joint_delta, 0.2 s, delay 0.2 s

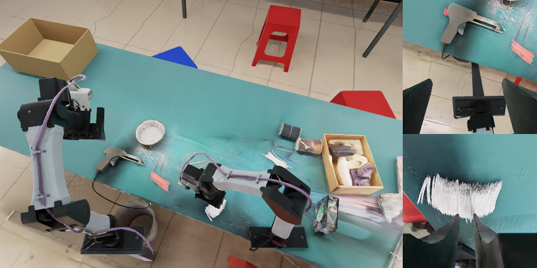R joints 62 100 61 -53 0 1, 120 -87 33, -1 -2 -100, 87 -49 0, 16. L joints 11 85 109 -87 6 10, 274 351 305, 46 -1 -89, -2 -100 0, 87. Camera -135 -22 978, 53 0 -85, 0 -100 0

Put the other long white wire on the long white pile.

R470528635430504367501
